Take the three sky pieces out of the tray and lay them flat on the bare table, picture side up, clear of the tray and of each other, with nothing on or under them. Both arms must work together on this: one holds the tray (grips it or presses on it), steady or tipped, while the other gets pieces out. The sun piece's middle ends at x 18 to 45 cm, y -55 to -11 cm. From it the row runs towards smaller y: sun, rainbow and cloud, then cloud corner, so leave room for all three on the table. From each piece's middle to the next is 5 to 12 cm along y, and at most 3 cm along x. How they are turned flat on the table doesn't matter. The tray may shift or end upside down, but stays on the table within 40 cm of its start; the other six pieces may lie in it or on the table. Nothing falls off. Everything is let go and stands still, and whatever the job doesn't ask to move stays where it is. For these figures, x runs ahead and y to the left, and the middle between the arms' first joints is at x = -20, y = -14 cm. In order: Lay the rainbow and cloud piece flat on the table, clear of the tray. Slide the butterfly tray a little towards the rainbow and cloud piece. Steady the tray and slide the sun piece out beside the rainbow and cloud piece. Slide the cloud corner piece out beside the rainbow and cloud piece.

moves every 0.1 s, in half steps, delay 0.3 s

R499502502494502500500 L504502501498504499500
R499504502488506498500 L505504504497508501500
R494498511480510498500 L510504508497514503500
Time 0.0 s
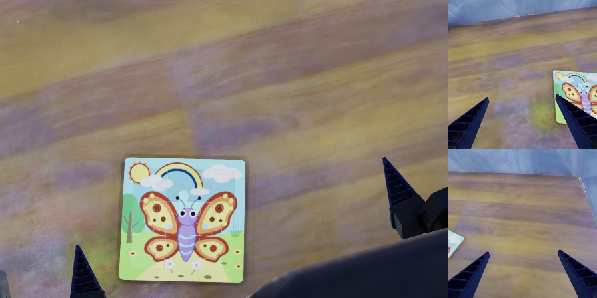C578 R550695293468557575592500539104e595634183 L445697264491558581599500511103e460634146

R492498510472514497500 L514508509495518503500
R491494516472516497500 L518510510493520502500
R491496516471516499500e497568594 L517510512492520504500
R492496518471516499500e511564615 L517508512492520504500
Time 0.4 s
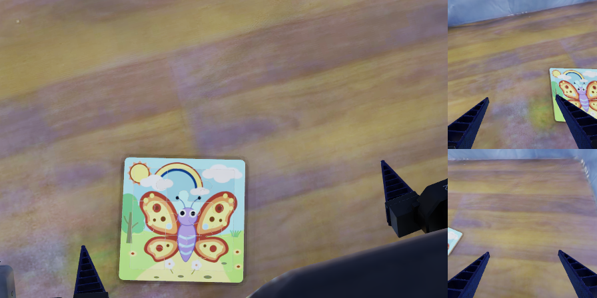C578 R549698292475570566595504532104e592641189 L447698265498560580600501502103e454635147

R493496516470512495500 L518508510493520502500
R491500514470514496500 L518510510493520502500
R491506514469516498500e484534621 L518510510493520502500
R494508513467516498500e493520624 L517510512493522502500
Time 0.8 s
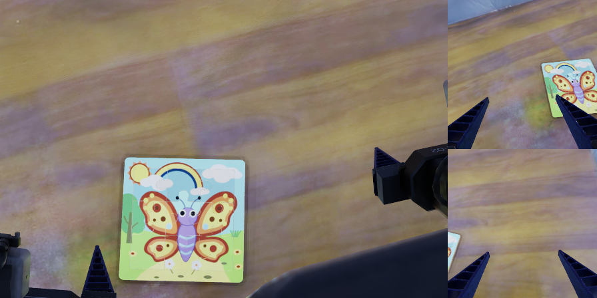C578 R549698294484585550598508519104e589653208 L450699267508564576599503487103e443637151

R499506515466514493500 L517510512492522504500
R496506513466516495500 L518510510492520504500
R507508511466514489500e576426661 L520510511493520502500
R504508514467514491500e526442620 L518510510493520502500
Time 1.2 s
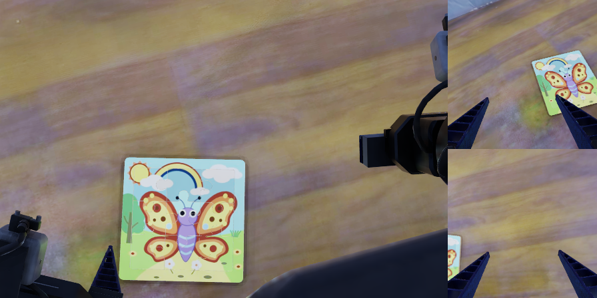C578 R545699295488595530599511505104e589656234 L454702269518569571596504472103e433639157

R500508513466514493500 L516510509492520504500
R500508513466516493500 L516510509494522504500
R499508510466516495500 L518510510495522503500e455498546
R501508511466518495500 L518512510496520501460
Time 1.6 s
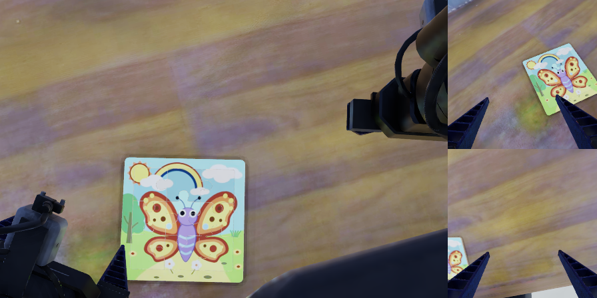C578 R545701296494600505600506492104e599646260 L457703271526572564591504459103e424640165

R501508511466518493500e475466557 L519512513496520501460
R498508508468518494500 L519512513496522499460
R495508509470520495500 L519512513498522499469
R475510498480526498460 L517512512498520499481
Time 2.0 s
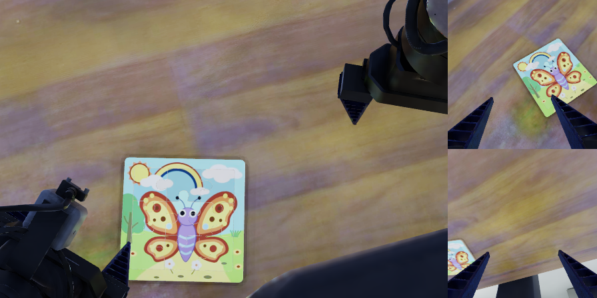C578 R544702297496598480598500480104e593641272 L461706273535575557584503445071e416640174

R462510494490532497460e489490513 L520512511499522497493
R451512488498534499460e503494505 L517512514499522497500
R454514491503534497460 L517512514498520499500
R446512485505534497461 L518512514498520499500
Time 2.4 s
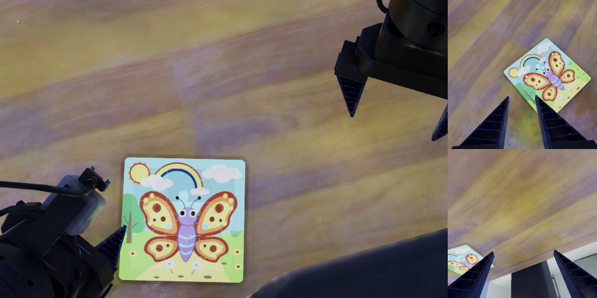C578 R539704297493594467592494462072e589638278 L466708275545575549574501432040e411639183

R442512483504536499476 L520512511498522499500
R442510483504536499492e506502496 L515514511498522499500
R444510484504536499500e506498500 L517514512498520499500
R448510485505532497500 L517514512498520499500
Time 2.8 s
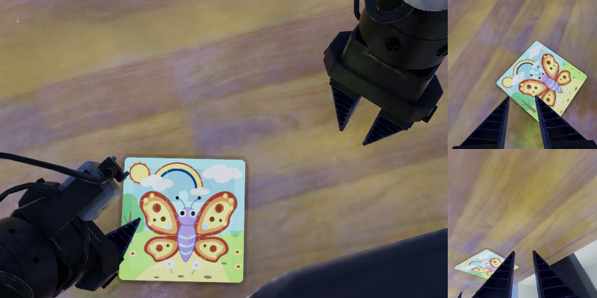C578 R529707296487595473578493438022e588640277 L470710278553574541562499422040e408639192

R446512485504534499500 L520512511498520499500
R441512481504534499500 L517512512498520499500
R443510481504534499500 L520512511497522497500
R441510481504534499500e481518487 L514510509498516499500
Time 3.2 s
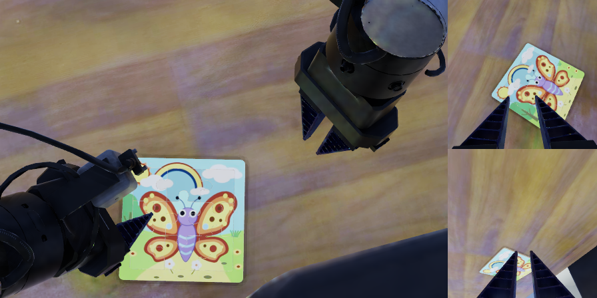C578 R518709293482596480558494418021e587642274 L474712280559575532550498413040e408640201

R445510482504534499500e477518486 L508508507498510499500
R445510482504532499500 L506504502
R447508483504530501500
R464506486502520501500 Le489488507
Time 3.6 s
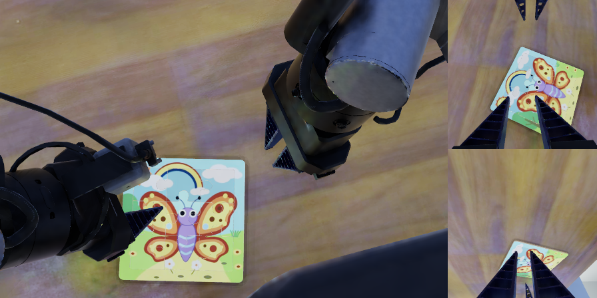C578 R507712291480597489533496406021e583646271 L477714282563574524539497408040e409641208

R472504489502516501500 Le489486509
R473504491503516499500
R473504487500514500500
R480502491500512500500
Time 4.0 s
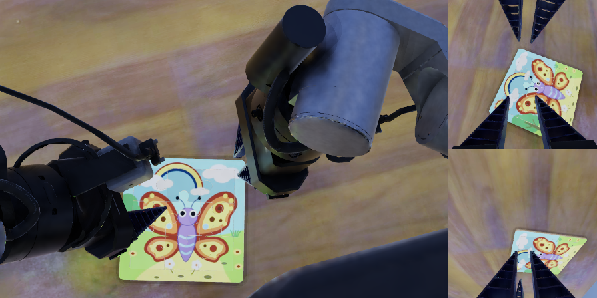C578 R500713289479598495517498401021e578650268 L477714282563574523538496408040e409641209

R485504493500508500500
R489504494500504500500
R491504495501506498500 Le489486507
R491504495501508498500e496498505 Le489486509
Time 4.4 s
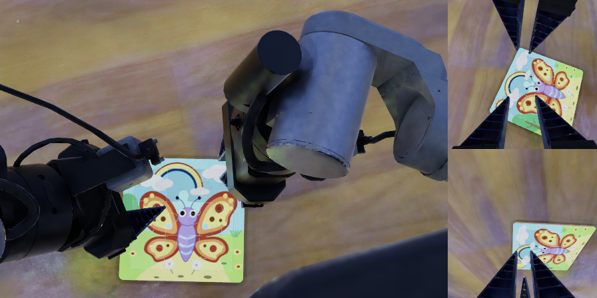C578 R495714288479598498506499400021e574652266 L477714282563574523538496408040e408640210

R492506493500506500500e496496507
R492504499501506498500
R496504501
R496502499
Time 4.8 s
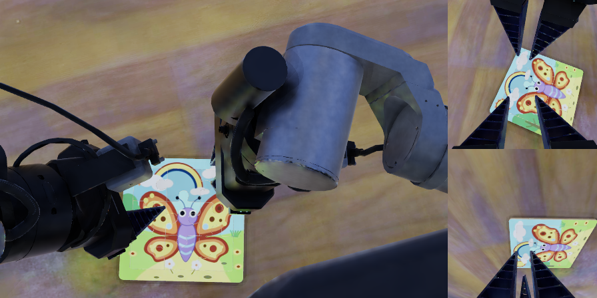C578 R492714287479598499502500400021e573652266 L477714282563574523538496408040e407639211

hold
hold
hold
hold
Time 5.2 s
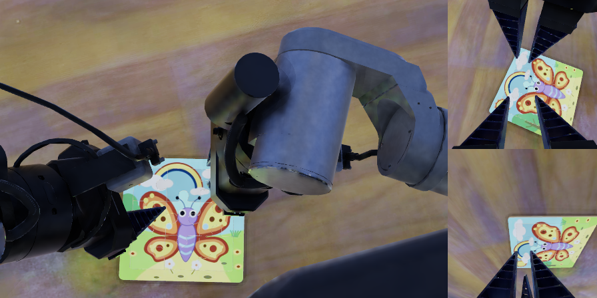C578 R492715287479598500500500400021e572652267 L477714282563574523538496408040e407639211

R500502500 L503506499
R498504499 L503514499
R499510497500502500500 L506528496
R497512497 L508538494
R497514495 L507534492
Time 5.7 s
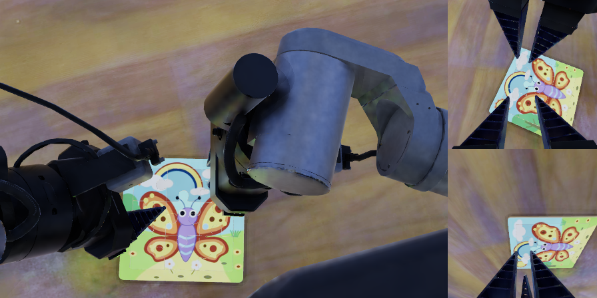C578 R492715287480598500500500400021e572652266 L477715282563574523538496408040e408639211

R497516495500502500500 L504526495
R500516494 L501516496e498494508
R498516493 L499510497e493490508
R497516495499502502500 L498508499
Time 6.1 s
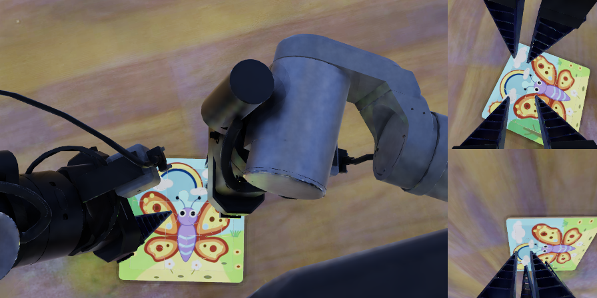C578 R491717287480598501498500400021e571652266 L479721281563574523538496408040e409641211

R497516495e505498504 L498510499
R500512494e504496508 L493514496
R503508499 L488518492
R502504501 L488516492
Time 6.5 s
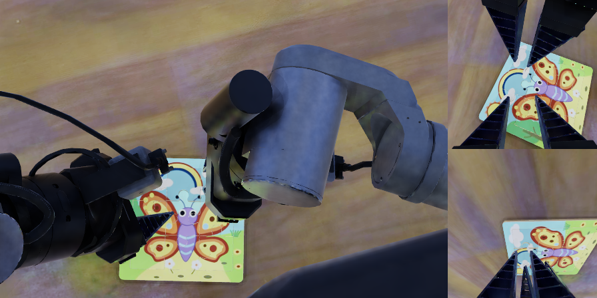C578 R490720285479598500497500400021e571653265 L479722282564573523538496408040e409641212

L487520489e492490504
L485522489e492490506
L482524486498500506500
L480524485496500505500
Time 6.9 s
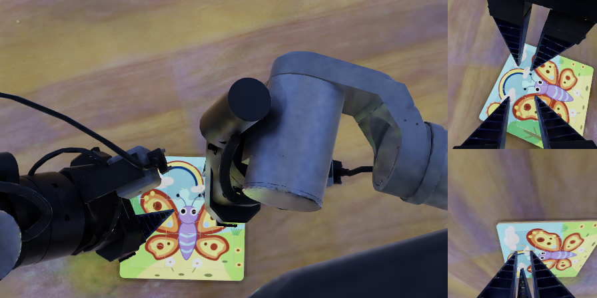C578 R490721285479598500497500400021e572653265 L479722282565572524538497408039e409641213

L476524484496500505500
L474524483496500507500
L471524484496500507500
Re501494509 L472522482496500507500
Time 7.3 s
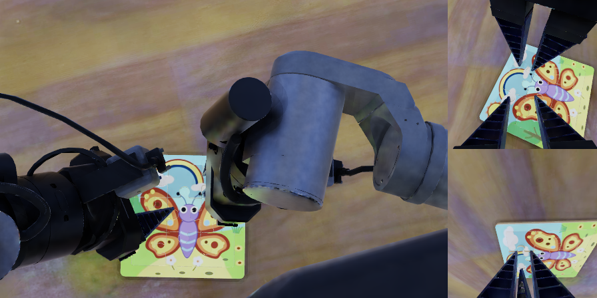C578 R490721285479598501497500400021e572653265 L479722283565572525538497408039e408640213

Re501494509 L474524483494500506500e494492500
L478524482494500506500e493492502
L480524483496500505500
L480522483496500505500
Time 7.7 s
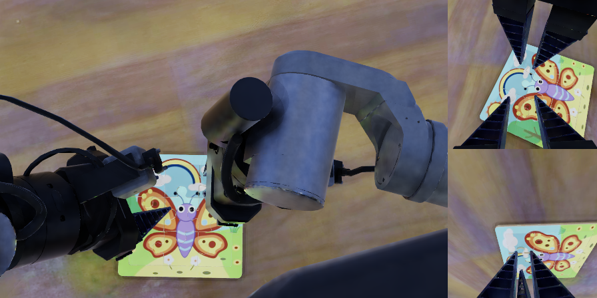C578 R491721285479598501497500400021e572652266 L478722283565572525538497408039e408639213

L480522483494500506500
L480522483494500506500
L480524483496500507500
L480524483496500505500
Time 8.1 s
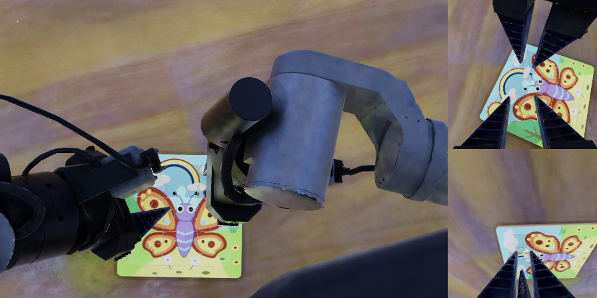C578 R491721285479598500497500400021e572652266 L478722283565572525538497408039e407638214

L480524483496500505500
L480522483496500505500
L480522483496500507500
L480522483496500507500
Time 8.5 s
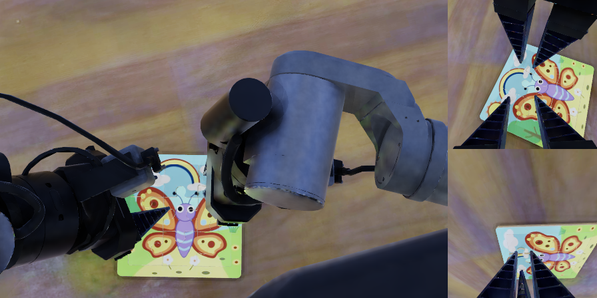C578 R491721285479598501497500400021e572652266 L478722283565572525538497408039e407638214

R499504504 L480522483496500505500
R495508509 L480522483496500505500
R496508505 L480522483494500504500
R496506501 L480522483494500506500
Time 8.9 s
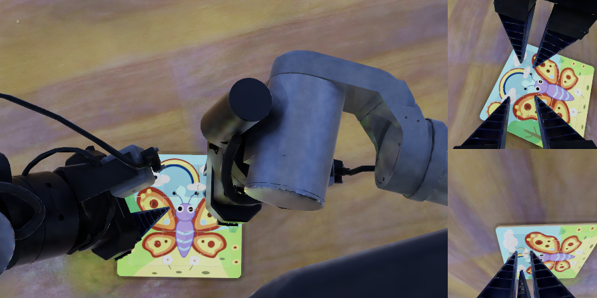C578 R490722285479598501497500400021e572652266 L478722283565572525538498408039e407638214

R498504499500498500487 L480524483496500507500
R501502498500498500487 L483524482496502507500
R503504499501500498493 L483522482496502505500
R503504499 L481522481496502505500
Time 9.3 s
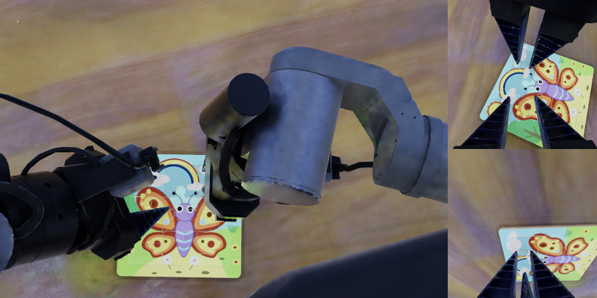C578 R490723286479598501498500400015e572652267 L478722283565572525539497408039e407638214

L483522482494500506500
L483522482494500506500
L490510491496500505500
L500498500496500505500
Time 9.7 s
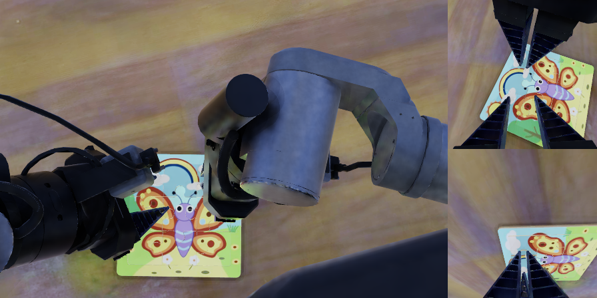C578 R490723286479598501498500400011e572652267 L478722283565572525538497408039e407638214

L499496497496502505500
L497496497
R503500499 L481492494501498503500
L466490493e478474489
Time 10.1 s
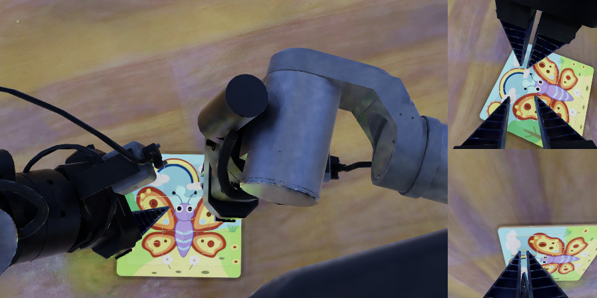C578 R490723286479598501498500400011e571652267 L477722283563574523539496408039e407637215

Re503494509 L461498491500496500500e481478487
Re503494509 L465504493
L475506492500496500500
L486506498
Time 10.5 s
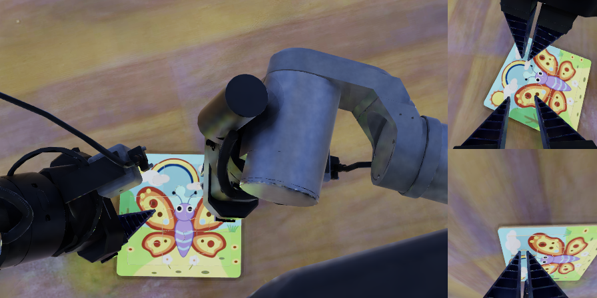C578 R490723286479598501497500400011e572652267 L472721282562574525540496409039e404635213

L496508499
L497508501
L500508500
L497510497
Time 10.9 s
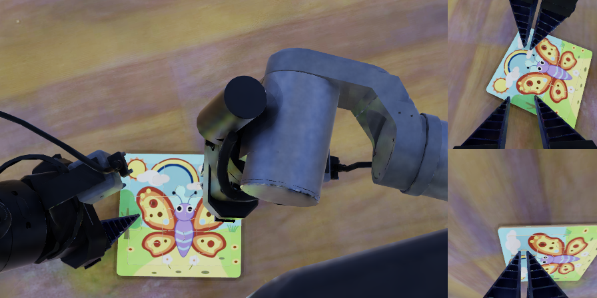C578 R490723286479598501498500400011e572651268 L469722281562574526542497409039e403634212

L494514494
R500494500 L494512492
R500490500 L494512492
R498488499 L492512491
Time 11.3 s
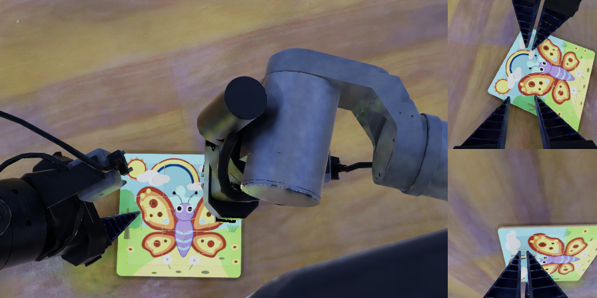C578 R490723286479598501498501400011e572651268 L469722282563573526542497409039e404634212

R494484500 L492512491
R493482502 L492512491
R491480503 L492512491
R491486503 L492512491
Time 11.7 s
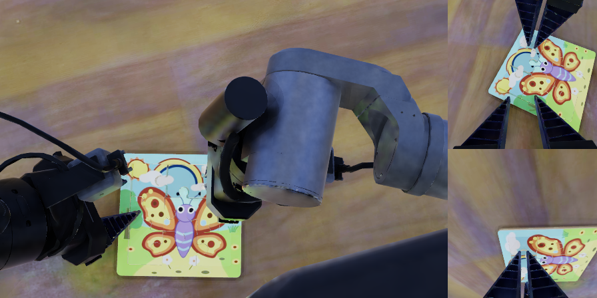C578 R491722286481598501498500400011e572651268 L469722282563573527542497409039e404634212

R491490503 L492512491
R491492503 L492512491
R491492503 L492512491
R491492503 L492512491
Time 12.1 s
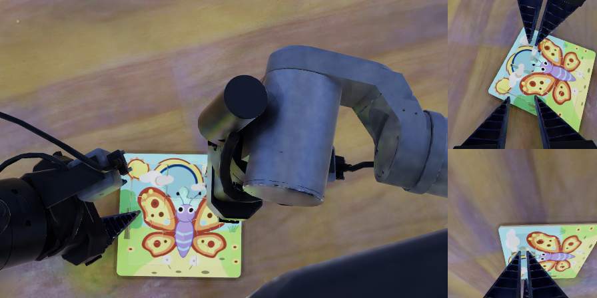C578 R491720286481598501498500400011e572651269 L469722282563573527542497409039e404634212

R494494500 L492512491
R496496501 L492512491
L492512491
L492512491
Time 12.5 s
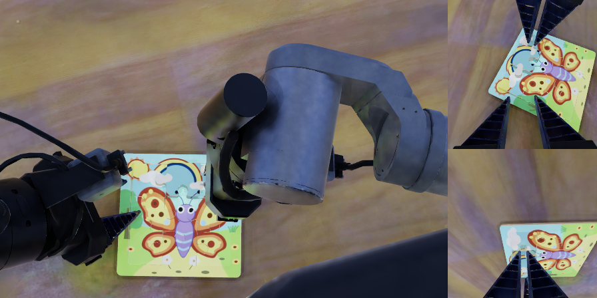C578 R491720286480598501498500400011e572650269 L469722282563573527542497409039e404634212

L492512491
L492512491
L492512491
L492512491
R509500511500494500500 L497506497
R518500523500488500500 L500500500
R536504545501482498500 L496498499
R545506555501476498500 L493496496
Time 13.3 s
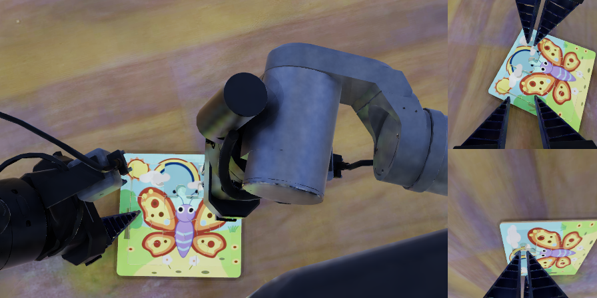C578 R490719286479598500500500400011e573649270 L469722282563573527542497409039e404634212

R539506548501482496500 L495496496
R537506548501482496500 L485494499504496501500
R541504553499476497500 L473494500508492502500
R543504554501482496500 L473498498505492504500
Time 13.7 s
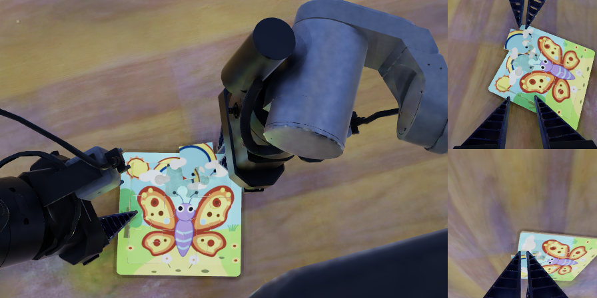C578 R497719295480598498515501401011e576646274 L468722281562574526542496409039e403633211

R540504551501482496500 L480502498503494503500
R544506552501476498500 L481504500506494502500
R542504552501484496500e498488514 L482506498504496501500
R541504549499482496500 L492506498
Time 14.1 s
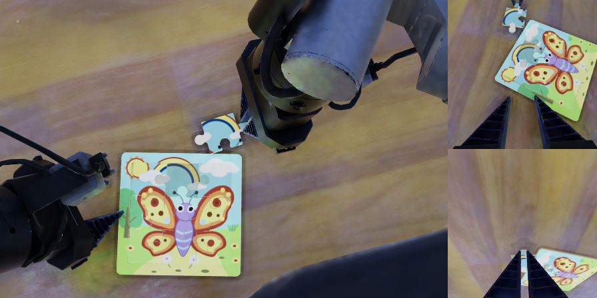C578 R503719303481598494533500406011e577641279 L463721282559574532547500412039e402632209

R542504552499476497500 L496508501
R541504549501482498500 L498508499
R537506541501486496500
R533506536499486497500
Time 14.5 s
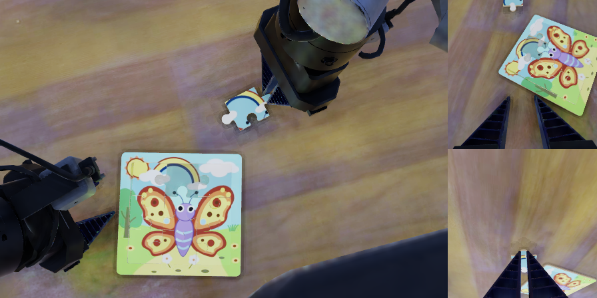C578 R511719314483598491550501413011e576638282 L461722281558574534548502413039e401631207

R529504533499486497500
R525504525499490497500
R518504516499494497500
R515506511499496497500
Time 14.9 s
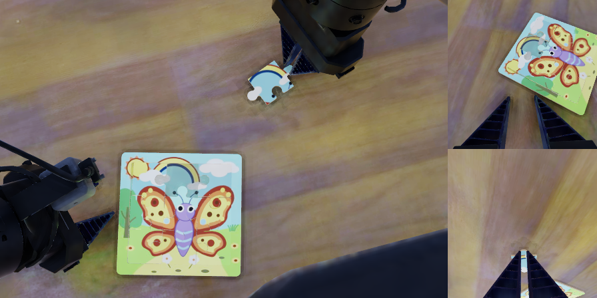C578 R517720321485598490559501419011e574634286 L461723281558574534549502413039e402632207

R511508510501496498500
R511510510500496500500
R510510508498496499500
R510508508499498497500
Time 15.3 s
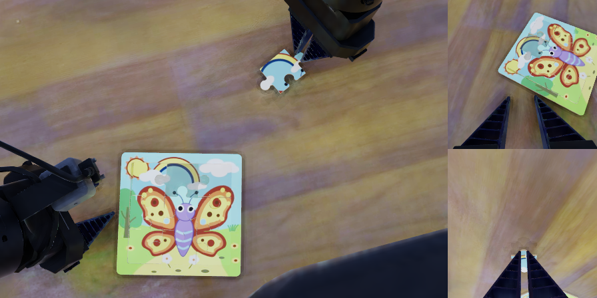C578 R520720325486599490563501423011e571632287 L461723281558574534549502413039e402632207

R507504504
R506508500
R506512500
R505512497498500499512 Le494492504
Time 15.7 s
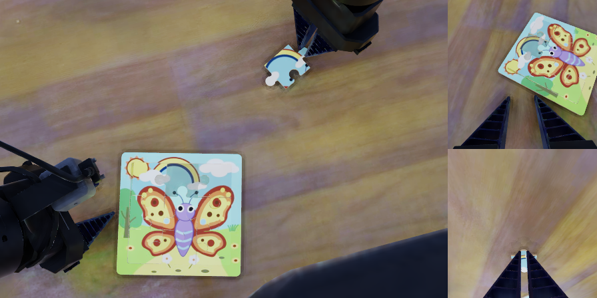C578 R521721327487598489565500424011e569632288 L461723281558574534549502413039e402632207

R505508497500500500512 Le494492504
R503504499501500498508
R503504497
R503502499
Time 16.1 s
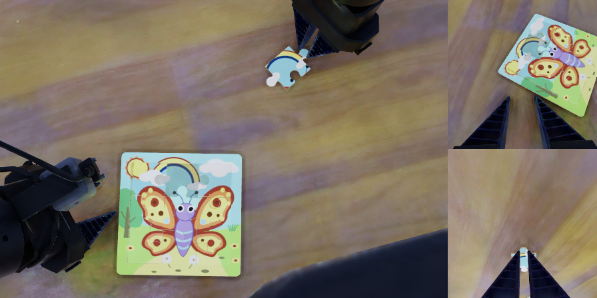C578 R521723327486598489565501424020e568632288 L461723281558574534549502413039e401632207

R503502497
R503502499
hold
hold
hold
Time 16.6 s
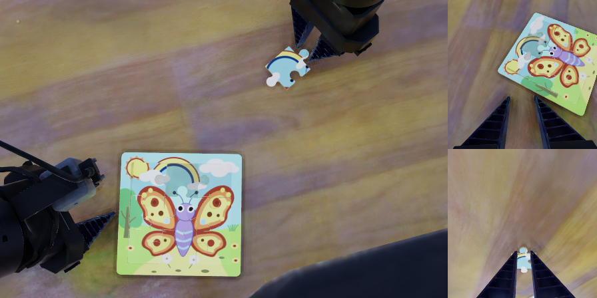C578 R521723327487599489565500424021e568632288 L461723281558574534549502413039e401631208

hold
R501494498 L504500501
R499488497 L508500502
R485484487504490501525 L522500505
R475486473506482500525 L536500505
R464492461509474499514 L546498502
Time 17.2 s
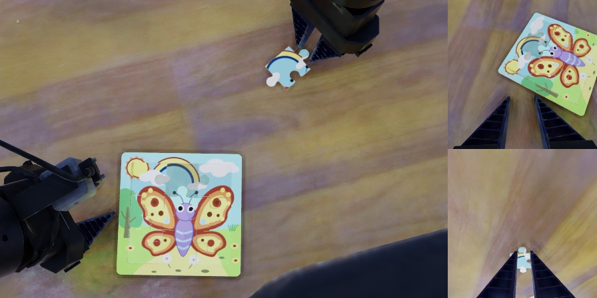C578 R521722326488599489565500424021e569632287 L461723282558574534549502413039e401631208

R461496458509472497500 L549498499
R459498453509472497500 L551498498
R455498452511470499500 L553498498
R455498452511470499500 L551498500
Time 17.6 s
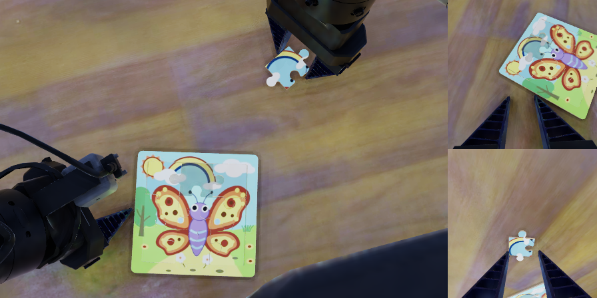C578 R517720321490599492575502433045e571633287 L467723282557574534549502413039e403633210

R455498452509472499500 L549498499
R455498452509472497500 L537498497
R456498454511470497500 L527500496
R454496454511470499500 L512496495
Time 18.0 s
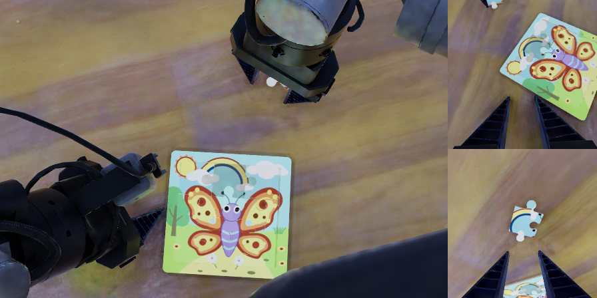C578 R507720311494600499588505452045e569635285 L478723283557574534549503413039e406637211

R457496452509472499500 L506492496
R455496452509470499500e469514486 L505488478498506499500
R456498454511470497500e467514485 L511488459496514499500
R463498459507478498500 L516494451494516498500
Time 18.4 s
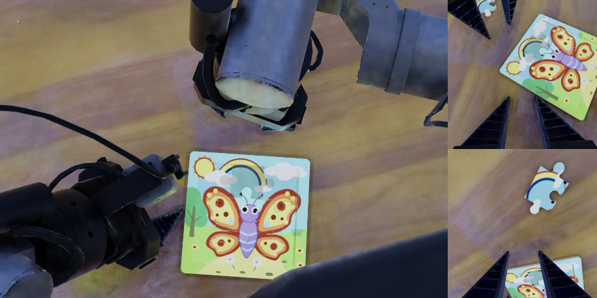C578 R499720302496600505596506471045e564637284 L481722282558574534548502413039e407638211

R474498470504484499500 L516498457496514499500
R479496481504488501500 L514500463496512499500
R483498482504490501500 L512500468496510499500
R485496487504490501500 L510498476498508499500
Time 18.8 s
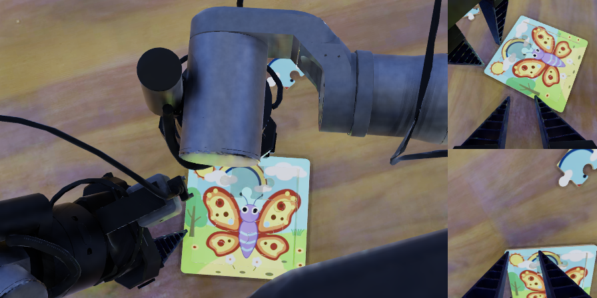C578 R493720295496599511599505487045e558639282 L484721274561574526540500408039e405636210

R489498488502492501500 L507498484
R490498491 L507500485498504499500
R490498491502496501500 L505502485
R492496493503494499500 L504500487498504499500
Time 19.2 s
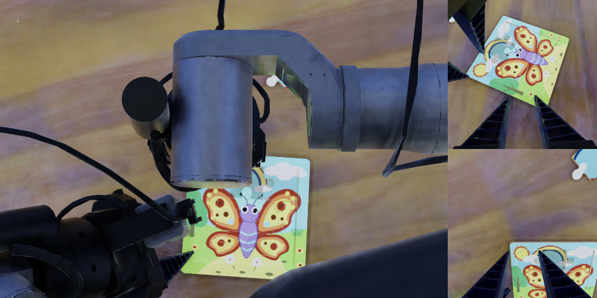C578 R490720293496599513600505493045e556639281 L486721269563574522535498406039e404635210

R490496491e491490508 L504500487
R490498491502496501500e493488508 L504500487498504499500
R494500494 L504500487
R497498497 L503500490
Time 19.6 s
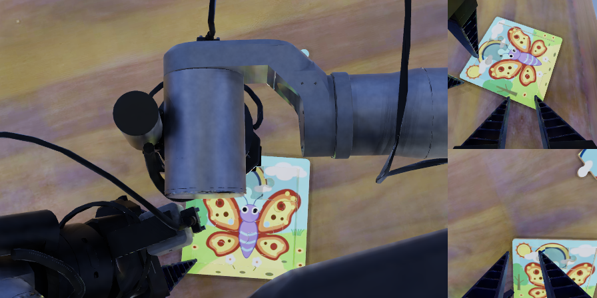C578 R489720291496599514600504497045e555639281 L486721267564574520533497406039e404635210

R496496499 L501500496
R497498497
R497498497
R497498497
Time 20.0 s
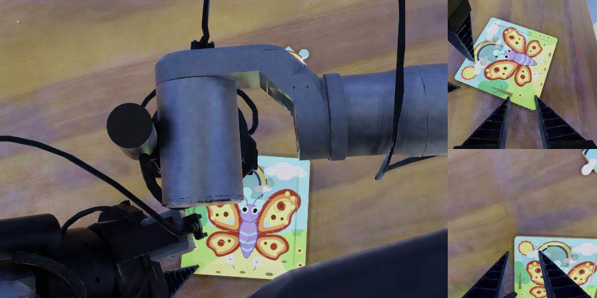C578 R489720291496599515600504497045e554638282 L487721266564574519532497405039e404635210

R497498497
hold
hold
hold
hold
